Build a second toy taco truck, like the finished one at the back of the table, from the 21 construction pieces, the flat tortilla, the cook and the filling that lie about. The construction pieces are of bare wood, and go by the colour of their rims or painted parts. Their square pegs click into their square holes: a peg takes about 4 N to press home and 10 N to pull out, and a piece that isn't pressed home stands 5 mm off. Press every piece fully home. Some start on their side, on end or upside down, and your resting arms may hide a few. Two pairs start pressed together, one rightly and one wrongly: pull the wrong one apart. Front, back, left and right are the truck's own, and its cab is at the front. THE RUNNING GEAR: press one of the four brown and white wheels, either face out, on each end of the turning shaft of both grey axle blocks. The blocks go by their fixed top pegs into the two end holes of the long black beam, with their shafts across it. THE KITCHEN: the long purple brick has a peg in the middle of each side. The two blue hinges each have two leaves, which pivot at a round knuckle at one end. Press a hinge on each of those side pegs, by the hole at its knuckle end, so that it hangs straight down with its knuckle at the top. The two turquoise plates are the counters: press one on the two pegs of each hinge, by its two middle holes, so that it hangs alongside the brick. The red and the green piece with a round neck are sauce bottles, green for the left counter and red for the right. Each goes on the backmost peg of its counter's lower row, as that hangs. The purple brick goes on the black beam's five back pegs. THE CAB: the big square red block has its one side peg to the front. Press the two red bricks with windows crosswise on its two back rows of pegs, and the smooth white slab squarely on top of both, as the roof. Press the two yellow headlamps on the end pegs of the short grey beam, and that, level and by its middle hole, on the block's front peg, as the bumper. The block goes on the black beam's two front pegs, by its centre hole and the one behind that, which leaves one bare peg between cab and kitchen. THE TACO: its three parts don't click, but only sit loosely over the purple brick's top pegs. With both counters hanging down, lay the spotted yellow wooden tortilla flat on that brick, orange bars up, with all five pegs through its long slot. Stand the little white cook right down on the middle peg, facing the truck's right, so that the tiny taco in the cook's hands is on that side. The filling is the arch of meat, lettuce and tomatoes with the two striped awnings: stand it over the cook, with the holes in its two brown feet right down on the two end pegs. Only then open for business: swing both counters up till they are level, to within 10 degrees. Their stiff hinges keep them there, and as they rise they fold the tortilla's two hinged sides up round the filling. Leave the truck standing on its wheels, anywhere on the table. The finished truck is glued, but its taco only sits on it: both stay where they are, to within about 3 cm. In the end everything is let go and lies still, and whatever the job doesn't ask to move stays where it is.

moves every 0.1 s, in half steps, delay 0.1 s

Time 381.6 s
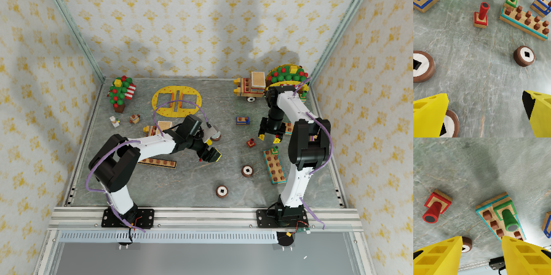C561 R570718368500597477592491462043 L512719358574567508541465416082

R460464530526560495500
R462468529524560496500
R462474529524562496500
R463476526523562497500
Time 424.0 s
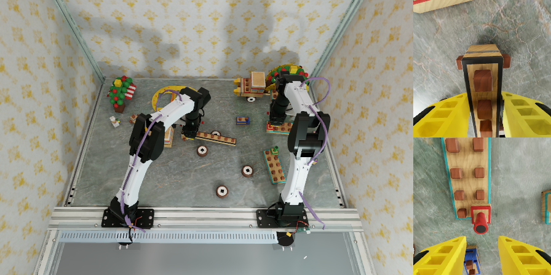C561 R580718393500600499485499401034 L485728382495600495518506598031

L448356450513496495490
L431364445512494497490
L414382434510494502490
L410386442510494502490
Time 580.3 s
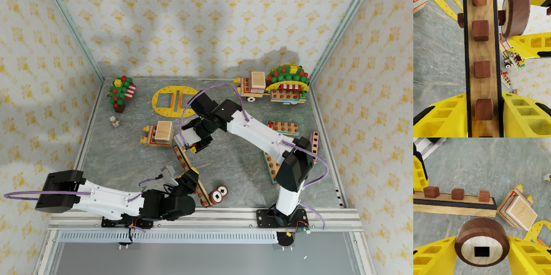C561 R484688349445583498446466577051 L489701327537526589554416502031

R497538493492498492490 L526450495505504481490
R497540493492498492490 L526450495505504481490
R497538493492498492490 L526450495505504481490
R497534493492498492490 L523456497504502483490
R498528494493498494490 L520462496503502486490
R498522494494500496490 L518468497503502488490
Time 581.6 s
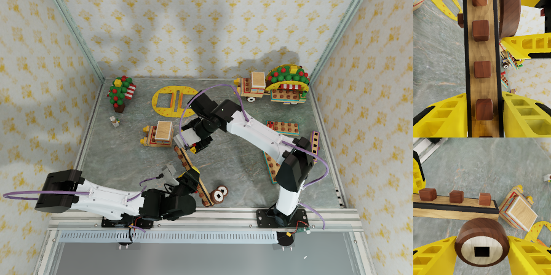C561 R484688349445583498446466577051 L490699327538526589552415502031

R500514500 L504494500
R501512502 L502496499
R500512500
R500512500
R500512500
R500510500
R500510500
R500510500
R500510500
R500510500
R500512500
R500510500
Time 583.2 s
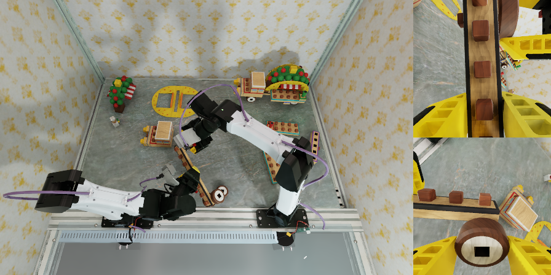C561 R484688349445583498446467577051 L490699327539525589551414502031

R500500500
R500500500500500500520
R500500500500500500520
R500502500500500500518
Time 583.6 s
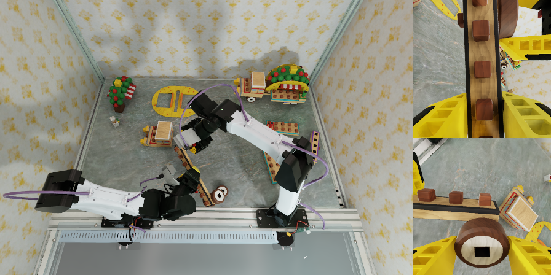C561 R484689349445584497446467577060 L491698327540523589548412501031

R502490499 L488514507500496511490
R502478499 L482524510501496517490
R502476499504500505500 L482526508501498517490
R512462502504500505500 L483526507499498518490
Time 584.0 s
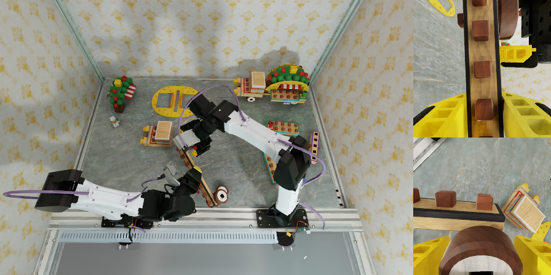C561 R484692349447585496445470578069 L492695326542521588544410501031

R522448501504500505500 L483526507499498518490
R536426502504500505500 L485526506500498515490
R549408499 L488520503499500513490
R549420497 L470506517498500510490
R543444493 L449492533495500509490
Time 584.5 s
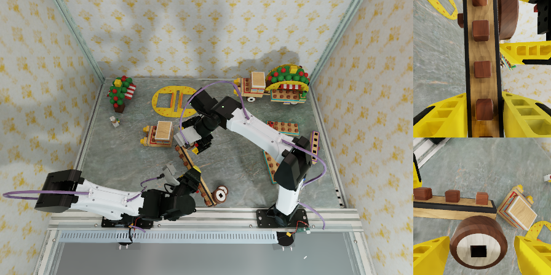C561 R485685350445584497445467577069 L491696327540523589548412501031

R530470489 L443484535493500505490
R540498472500492489509 L443484529492504508490
R552516458506484482509 L444496522493510514490
R558526452507480480505 L446504516494512516490
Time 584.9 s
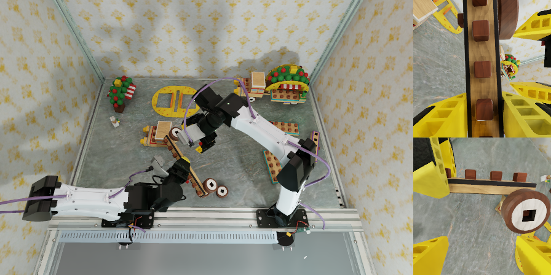C561 R488682348446584496444467576076 L480690334535523591545411505031

R565542444511476474500 L442506512495514513490
R563552443511474469500 L441508505495516515490
R559554445512474471500 L446512501497516514490
R560554446513474469500 L446512495499516513490
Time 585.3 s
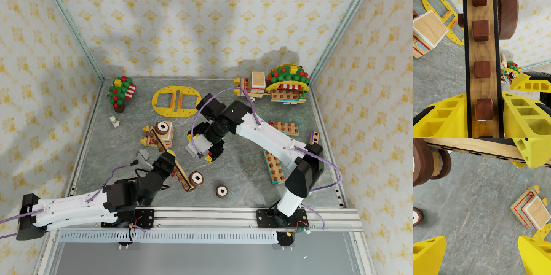C561 R496688340454589493433471568078 L467687338534523591545411506031

R565556449515474468500 L445516488501518513490
R560552453515474470500 L451520486501518513490
R562554452515474470500 L477520486501518513490
R563556454515472470500 L508522488497520512490
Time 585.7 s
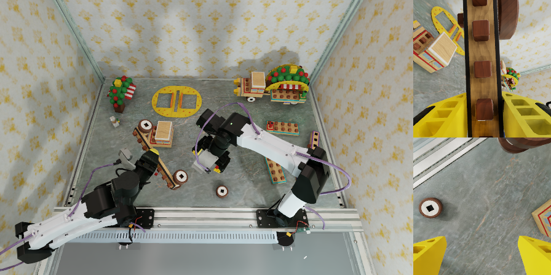C561 R502697332467594492421477557078 L454685338533521592544410504031

R558554458516474471500 L526520489496520510490
R556556463516474471500 L527514491498516505490
R554558464518474471500 L524506494501514502490
R550554470517474473500 L522504495500512500490
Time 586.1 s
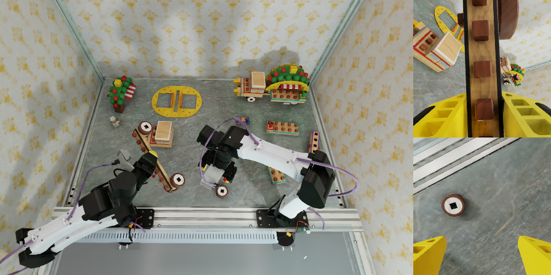C561 R510706323481598491411487545078 L454688337535524591549413504031

R543552478518476477500 L518500497501510497490
R534548488518480481500 L514494496502508495490
R529544492516482482500 L511492500502504495490
R524536496515484485500 L507488501502502495490
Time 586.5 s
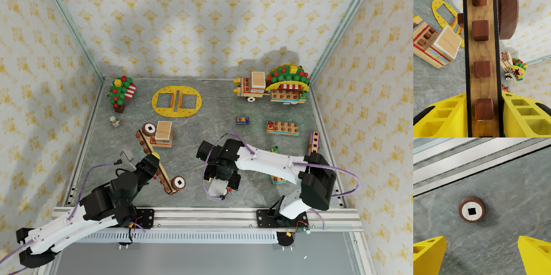C561 R515715317493600494406496533078 L455690337539526589551414503031

R522530500514486487500 L503486501502500495490
R520528502512488488500 L501490502
R519526503511492489500 L501492502
R516524506509494492500 L500494500
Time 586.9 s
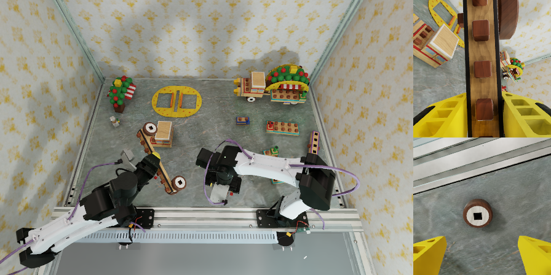C561 R517719316497600497404498528078 L456689337540524588550413502031

R514526507508496492500 L500494500
R514528507506498493500 L498494501
R513528505505498491500 L498494501
R515524505505498491500 L498494501
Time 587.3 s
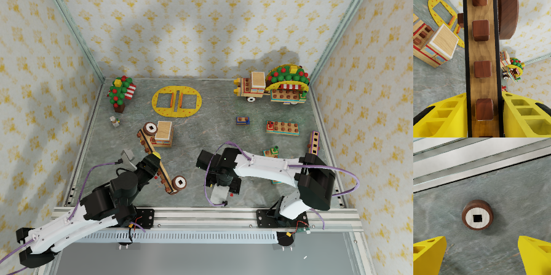C561 R517721316497600498404498527078 L456689337540525588550413502031

R515520505505498491500 L497494499
R517518504504498490500 L498494501
R517514504504498490500 L498494501
R517514504504498490500 L498494501
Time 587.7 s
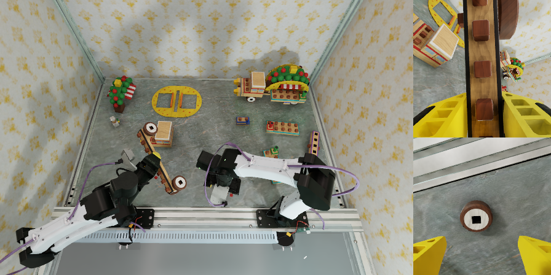C561 R517722316496600498404497527078 L456689337540525588550413502031

R517514504504498490500 L497494499
R516514502502498490500
R512510502503498492500
R507504501
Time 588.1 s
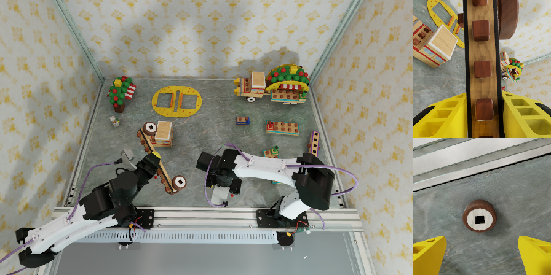C561 R518723316499600499404499526078 L456688337540524589549413501031

hold
hold
hold
hold
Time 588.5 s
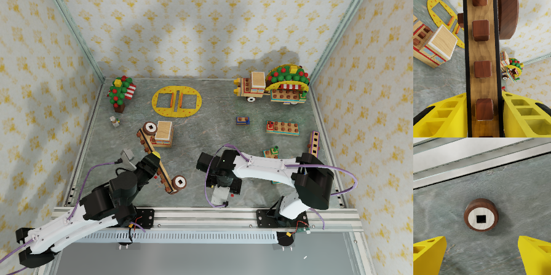C561 R518724317500600501403500526078 L456688337540524589549413501031

R501520497
R503536497497498499500
R499546498
R492538501
R485528506500498506500
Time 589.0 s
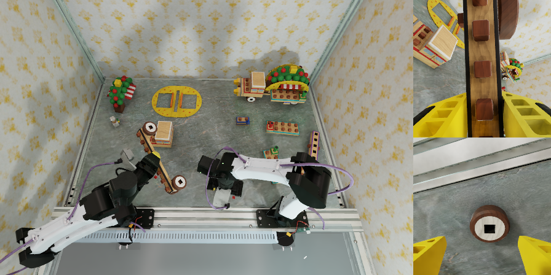C561 R521729315504600499403504525078 L456688337540524589549413501031

R483522507503500507500
R485520506503500507500
R489520505502500506500
R489516505
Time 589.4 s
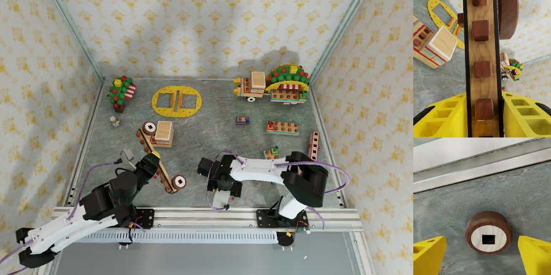C561 R520733316503600499403503524078 L456688337539524589549413501031

R489516505
R489516505
R491512504
R491506504
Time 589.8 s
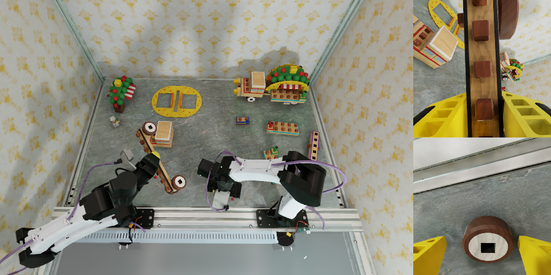C561 R520736316503600499403503524078 L456688337539524589549413502031

R491502504
R493502503
R493500503
R494500502
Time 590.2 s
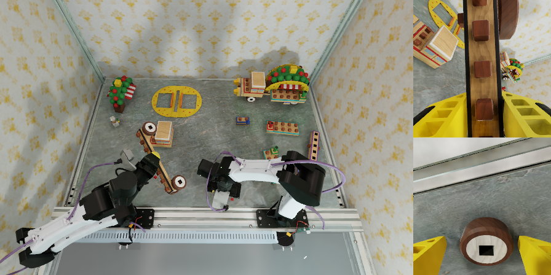C561 R520736316502600500403502524078 L456688337539524589550413502031

R494500502
R496500502
hold
R498500501500500500460
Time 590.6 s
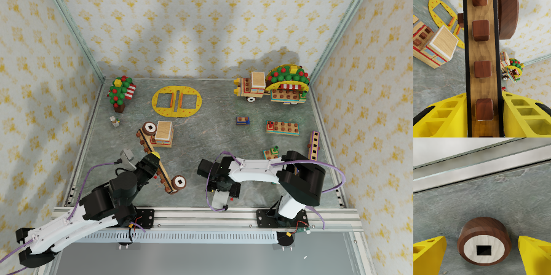C561 R519736316501600500403501524078 L456688337539524589550413502031

R498500501500500500460
R500500500500500500460
R500498500500500500460
R500498500500500500460
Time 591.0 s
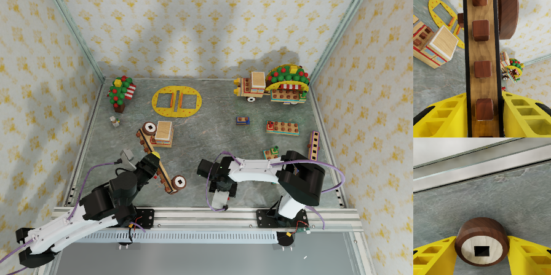C561 R519737316501600500403501524051 L456688337539524589550413502031

R498498501500500500460
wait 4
L488484523501502502490
L475468543502502504490
L470456552504506505490
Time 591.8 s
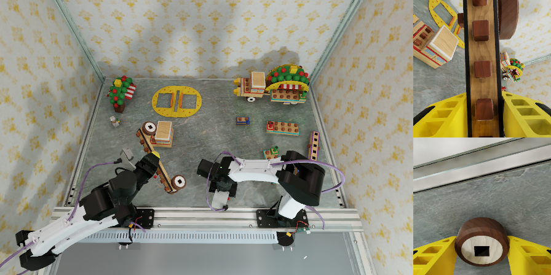C561 R519737316501600500403501524051 L453688339536525590549413504031

L511446537511530515490
L554442525515552526490
L572434522523562534490
L568428528528558536490
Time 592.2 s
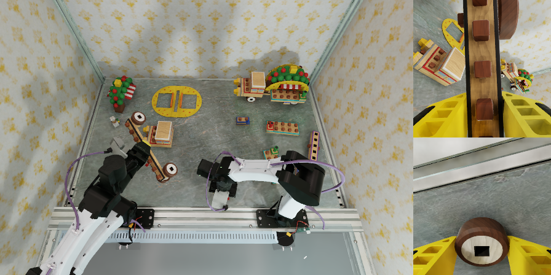C561 R519737316501600500403501524051 L448683346533530589557418506031

L561424531535552537490
L562424533537552536490
L562428534542550537490
L559428536543546534490
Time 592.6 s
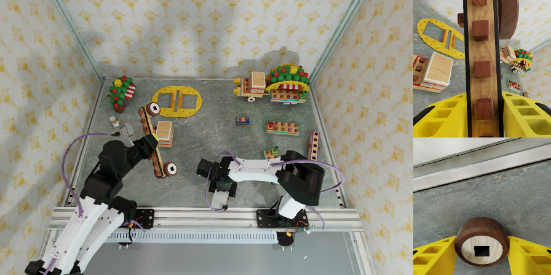C561 R519736316501600500403501524051 L455677351547531583570430487031

L561432535544546533490
L561432535546544533490
L561434535550544531490
L562438533550542531490
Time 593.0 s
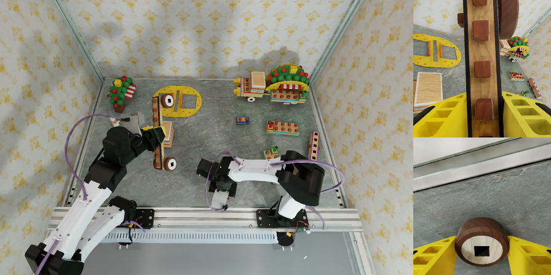C561 R519736316501600500403501524051 L462672357556531577577446466031

L563442530552542530490
L566442528554542529490
L567444526556544529490
L567448526555544527490
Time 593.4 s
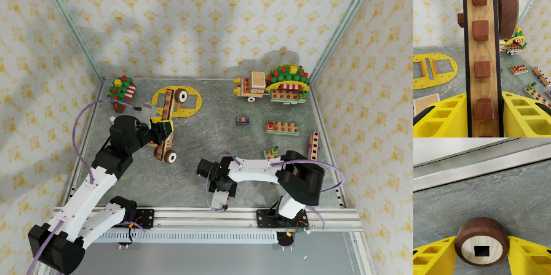C561 R519736316501600500403501524051 L469669363563530572577465447031

L567454524557542526490
L566456522557542526490
L565460520558542523490
L562462519560540523490
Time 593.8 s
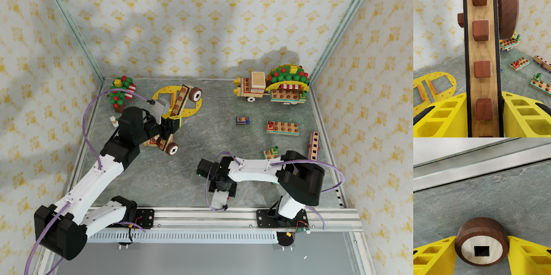C561 R519736316501600500403501524051 L477668368570528566571487430031

L562466517559540521490
L562468513561540520490
L559470512562540519490
L557472511562540519490
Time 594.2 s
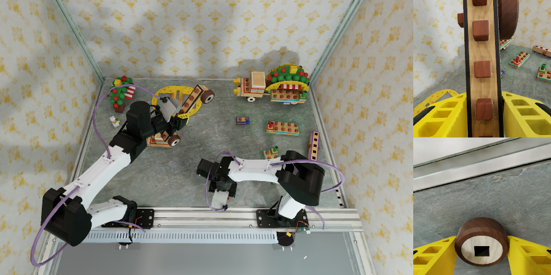C561 R519736316501600500403501524051 L484668371576525560559510420031

L554476510564540518490
L553478508563538517490
L552484504563538517490
L550488500565538516490
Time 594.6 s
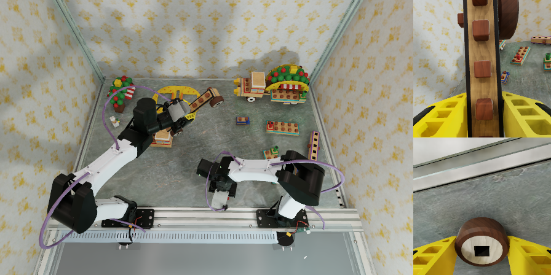C561 R519736316501600500403501524051 L490670375582522553545534417031

L546492500565538514490
L543494499566536513490
L540500496566536511490
L536504493566536511490
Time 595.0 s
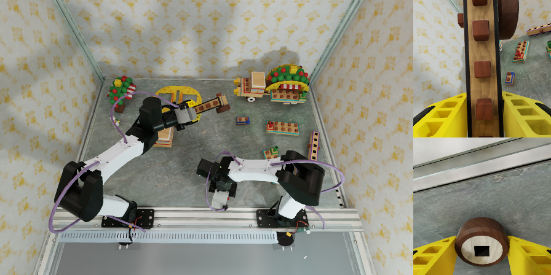C561 R519736316502600500403501524051 L495672377587518547530556423031

L533512490566536511490
L529520488566534511490
R500484500 L525528483566534511490
R500470500 L520536481564532512490
